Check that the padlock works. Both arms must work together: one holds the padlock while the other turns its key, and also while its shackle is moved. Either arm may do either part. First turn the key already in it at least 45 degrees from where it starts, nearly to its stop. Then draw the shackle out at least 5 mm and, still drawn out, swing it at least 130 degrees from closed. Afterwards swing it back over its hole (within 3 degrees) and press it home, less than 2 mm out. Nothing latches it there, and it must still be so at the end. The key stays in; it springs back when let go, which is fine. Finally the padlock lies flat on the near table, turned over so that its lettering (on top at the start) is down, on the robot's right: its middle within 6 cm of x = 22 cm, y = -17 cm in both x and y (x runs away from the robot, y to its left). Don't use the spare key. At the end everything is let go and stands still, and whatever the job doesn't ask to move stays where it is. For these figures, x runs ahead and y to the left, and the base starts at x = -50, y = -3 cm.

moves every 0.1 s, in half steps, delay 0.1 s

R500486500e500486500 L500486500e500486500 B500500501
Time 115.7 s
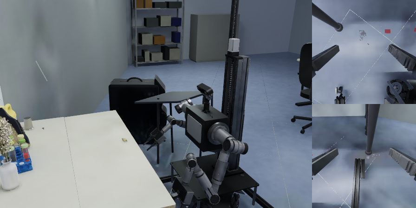C520 R474796788426561473467501594092e586776846 L523796593471595489465500594092e581780606 E500523

R503474497e502472501 L499468497e501470498
R503466497e502464501 L499460497e501462498
R503466499e502464501 L500462500e501464498
R503464499e502464501 L500462500e501464498
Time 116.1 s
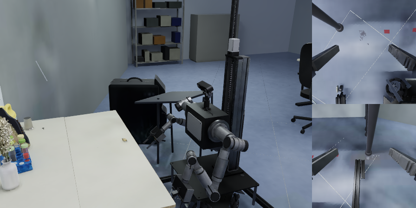C520 R474791788426561473467501594092e586771846 L523791593471595489465500594092e581775606 E500523

R503464499e502464501 L501462498e501464498
R503466499e502464501 L501462498e501464498
R503466499e503464499 L499462497e501464498
R503466499e503464499 L498462499e501464498
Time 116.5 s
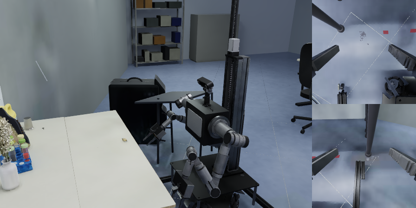C520 R474784788426561473467501594092e586764846 L523784593471595489465500594092e581768606 E500523

R503466499e500464500 L500462500e501464498
R503466499e500464500 L501464498e501464498
R503464499e500464500 L499462497e501464498
R503464499e500464500 L498462499e501462498
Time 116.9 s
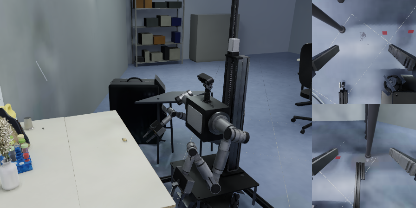C520 R474777788425561473467501594092e586757846 L523777593471595489465500594092e581761606 E500523

R503466499e500464500 L500462500e501464498
R503466499e502464501 L501462498e501464498
R503466499e500464500 L501462498e501464498
R503466499e501464498 L501462498e501464498
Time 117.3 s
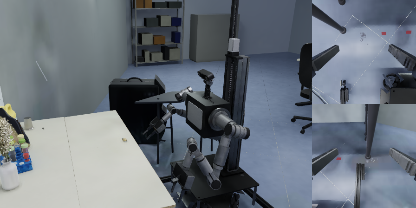C520 R474770789425561473467501594092e586750846 L523770593471595489465500594092e581754606 E500523

R503466497e501464498 L499462497e501462498
R503464497e500462500 L498462499e501462498
R503464499e500464500 L500462500e501464498
R503466499e500464500 L501462498e501464498
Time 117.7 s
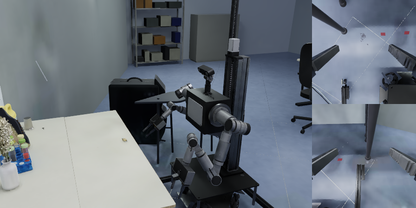C520 R474763788425561473467501594092e586743846 L523763593471595489465500594092e581747606 E500523

R503466499e502464501 L501462498e501464498
R503466499e501464498 L498462499e501464498
R503466499e501464498 L498462499e501464498
R503466499e500464500 L501462498e501464498
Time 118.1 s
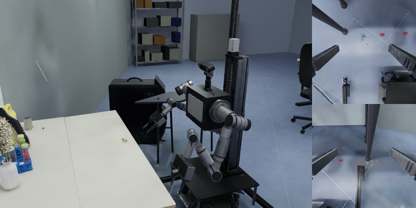C520 R474756788425561473467501594092e586736846 L523756593471595489465500594092e581740606 E500523

R503464499e500462500 L501462498e501464498
R503466499e500464500 L501462498e500464500
R503466499e500464500 L500462500e500464500
R503466499e501464498 L498464499e501464498
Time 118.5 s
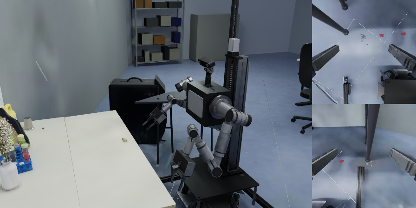C520 R474749788425561473467501594092e586729846 L523749593471595489465500594092e581733606 E500523

R501464498e501464498 L499462497e501462498
R501464498e500462500 L501462498e501462498
R500464500e500462500 L500462500e501462498
R500464500e500464500 L498462499e501464498
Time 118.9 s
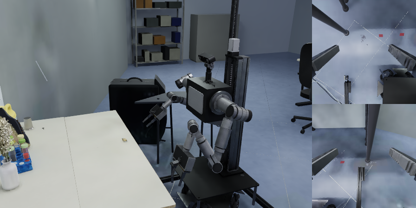C520 R474742788426561473467501594092e586722846 L523742593471595489465500594092e581726606 E500523

R501464498e500464500 L499462497e499464497
R503464499e500464500 L501462498e501464498
R502464501e502464501 L501462498e501464498
R500466500e500464500 L500462500e501464498
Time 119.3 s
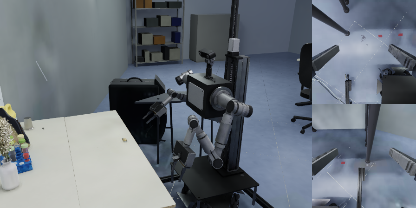C520 R474735788426561473467501594092e586715846 L523735593471595489465500594092e581719606 E500523

R501466498e500464500 L498462499e501464498
R501464498e500464500 L499462497e501464498
R500464500e500464500 L501462498e501464498
R502464501e500464500 L500462500e501464498
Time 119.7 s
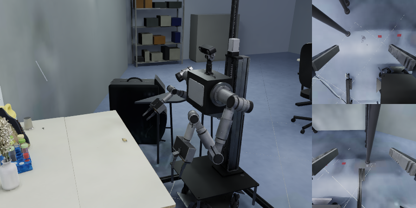C520 R474728788426561473467501594092e586708846 L523728593471595489465500594092e581712606 E500523

R503464499e503464499 L500462500e499464497
R501466498e501464498 L499462497e501464498
R501464498e500464500 L499462497e501462498
R500464500e500464500 L501462498e501464498
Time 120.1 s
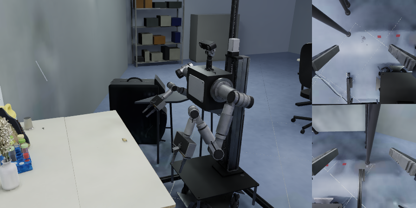C520 R474721788426561473467501594092e586701846 L523721593471595489465500594092e581705606 E500523

R502466501e500464500 L500462500e501464498
R503464499e500464500 L498462499e501464498
R501464498e500464500 L499462497e501464498
R500464500e500464500 L501462498e501464498
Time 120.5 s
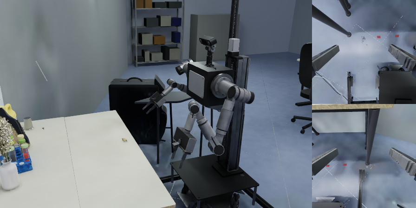C520 R474714788426561473467501594092e586694846 L523714593471595489465500594092e581698606 E500523

R500464500e500464500 L501462498e501464498
R501466498e500464500 L500462500e501464498
R503466499e502464501 L500462500e501464498
R503464499e502464501 L499462497e501464498
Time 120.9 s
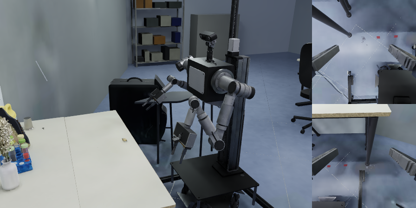C520 R474707788426561473467501594092e586687846 L523707593471595489465500594092e581691606 E500523

R500464500e500464500 L499462497e501464498
R500464500e500464500 L500462500e501464498
R501464498e500464500 L500462500e501464498
R501464498e501464498 L499462497e501464498
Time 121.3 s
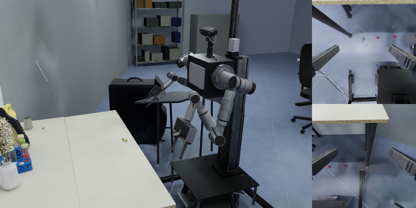C520 R474700788426561473467501594092e586680846 L523700593471595489465500594092e581684606 E500523

R500476500e503476499 L499474497e501476498
R502492501e502490501 L500488500e501490498
Re502496501 Le501498498
Re500498500 Le500498500
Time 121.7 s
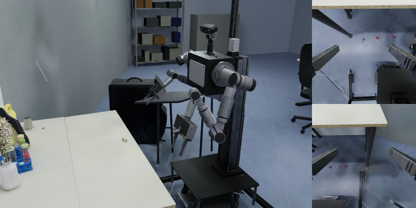C520 R474696788425561473467501594092e586676846 L523696593471595489465500594092e581680606 E500523

Re500498500 Le500498500
Re500498500 Le501498498
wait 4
B505500500
B510499500
B515499500
B518498500
B518498500
B518498500
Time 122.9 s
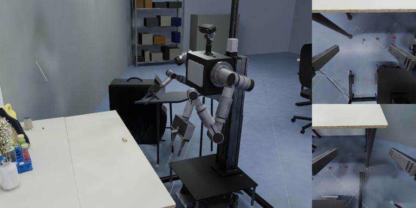C520 R471696787425561473467501594092e583676845 L520696592471595489465500594092e578680605 E500523

B518498500
B518498500
B518497500
B518497500
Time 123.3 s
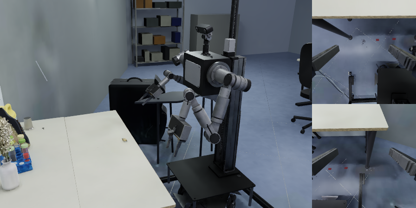C520 R466696786425561473467501594092e578676843 L515696591471595489465500594092e573680603 E500523

B518497500
B518497500
B518498500
B518498500
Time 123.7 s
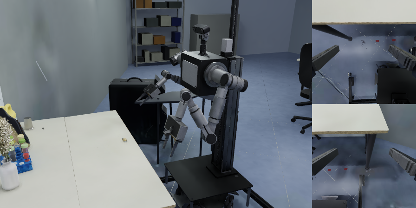C520 R461696785425561473467501594092e573676842 L510696590471595489465500594092e569680602 E500523

B518498500
B518497500
B518497500
B518497500
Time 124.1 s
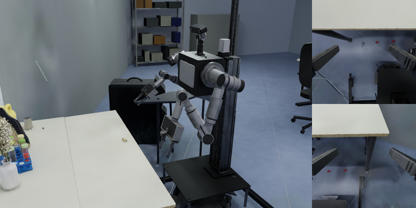C520 R456696783425561473467501594092e569676841 L506696588471595489465500594092e564680601 E500523

B518497500
B518498500
B518498500
B518498500
